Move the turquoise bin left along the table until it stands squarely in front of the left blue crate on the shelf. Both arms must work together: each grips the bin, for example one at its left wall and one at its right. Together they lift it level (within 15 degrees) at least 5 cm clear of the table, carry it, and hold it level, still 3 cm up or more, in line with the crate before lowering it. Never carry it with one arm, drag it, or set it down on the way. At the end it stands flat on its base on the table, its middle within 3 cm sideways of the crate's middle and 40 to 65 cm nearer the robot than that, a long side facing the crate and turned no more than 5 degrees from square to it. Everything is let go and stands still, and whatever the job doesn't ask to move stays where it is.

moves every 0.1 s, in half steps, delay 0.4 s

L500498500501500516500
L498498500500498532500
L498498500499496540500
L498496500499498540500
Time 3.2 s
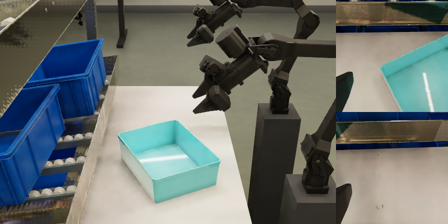C527 R521622640423564503503498600087 L521626517425566504503498600087

L498496498499498538500
L498496500499498538500
L500494500499498540500
L500496498501496540500
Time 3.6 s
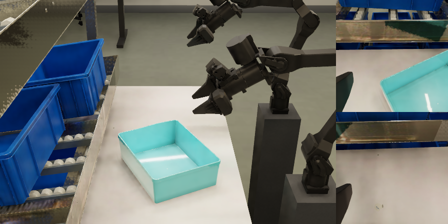C527 R521622640423564503503498600087 L521626517413549503502498600087

L500496498500498524500
L500498498499498508500
hold
hold
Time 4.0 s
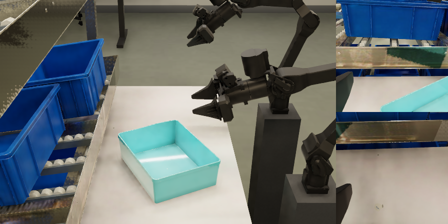C527 R521622640423564503503498600087 L520626517403524502501499600087

hold
hold
L496510502504500494500
L484536503511494481500
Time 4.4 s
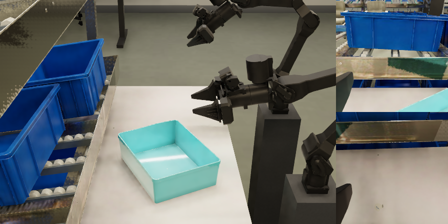C527 R521622640423564503503498600087 L520625517401517501501499600087

L471570506521488461500
L469600508528478446500
L475616510527472438500
L487620511521466437500
L499614508512464441500
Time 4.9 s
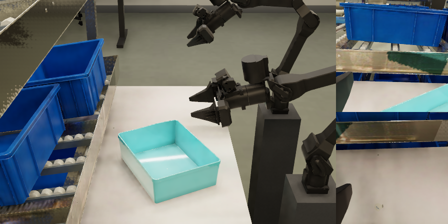C527 R521622640423564503503498600087 L518630517403526499498494600087

L510594507506466450500
L512570505499472462500
L508540503498482478500
L504516500499494492500
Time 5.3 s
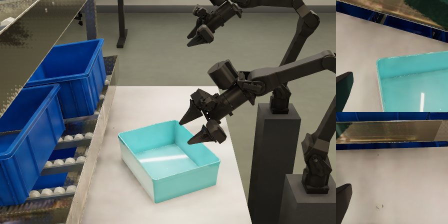C527 R521622640423564503503498600087 L515653519424564487472486595087

hold
hold
hold
hold
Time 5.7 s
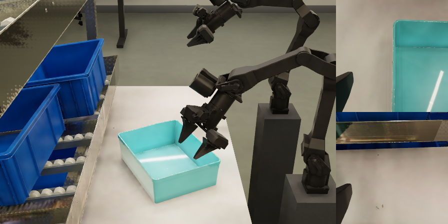C527 R521622640423564503503498600087 L518665520444579476454495589087

R492502495500498500500
R471508480500492498500
R445520458498484494500
R420532436497478490500
R404548415497474488500
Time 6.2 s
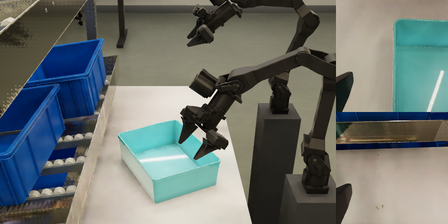C527 R521622640423564503503498600087 L518665520444579476454495589087

R397564394497470488500
R400580382499466488500
R409594375499466488500
R423600372499468488500
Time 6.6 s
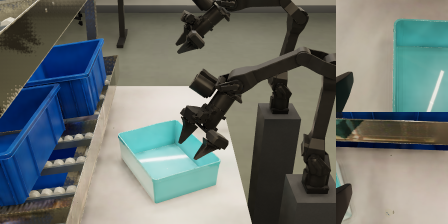C527 R508628631427568494492500600087 L518665520444579476454495589087

R439600377497472488500
R458592393499476490500
R472574418499480492500
R486546451500488496500
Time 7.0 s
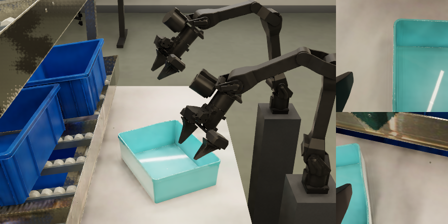C527 R489646607437574477469503595087 L518665520444579476454495589087

R495518482
R498502496
hold
hold
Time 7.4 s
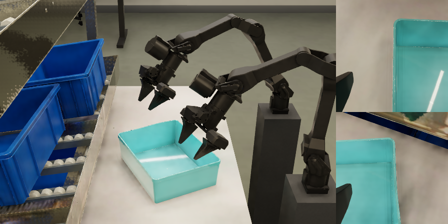C527 R482663587447578467455507589087 L518665520444579476454495589087

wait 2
R502512500502500494500 L502514502502500494500
R504524502505500490500 L502524502505500490500
R506528502505500490500 L504528504505500488500
R504528500505500490500 L504528504505500490500
R504528500505498490500 L502530502505500490500
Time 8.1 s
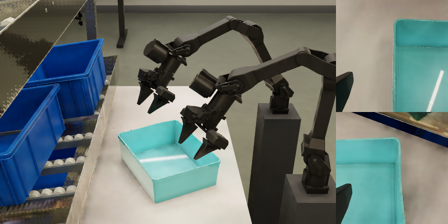C527 R482665586448579467454507589087 L518665520444579476454495589087

R504532500505498490500 L502532500505500490500
R502532500505500490500 L502530502505502490500
R502530500505500490500 L502530502505502490500
R500524500 L500528500504500494500
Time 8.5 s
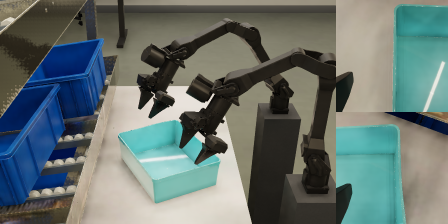C527 R483670586453583470455507589087 L518670521450584479454495589087

R500524500 L500526500
R500522500 L502522500
R502520500502500498500 L502520500
R502518500 L500518500500500498500
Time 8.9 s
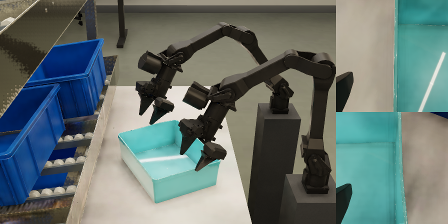C527 R483676587459587472455507589087 L519676521455587482454495589087

R500514500 L500516500
R500516500 L500514500
R500514500 L500514500500500498500
R502512498500498498500 L502514500
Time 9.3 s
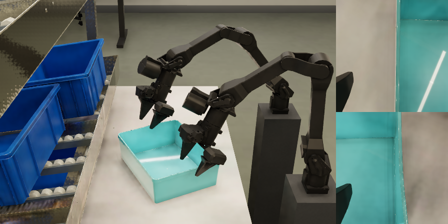C527 R483680587459587473455507589087 L519680521455588482454495589087

R500506500 L500508500
R500506498 L500508500
R500508500 L500510500
R500512500 L502510500
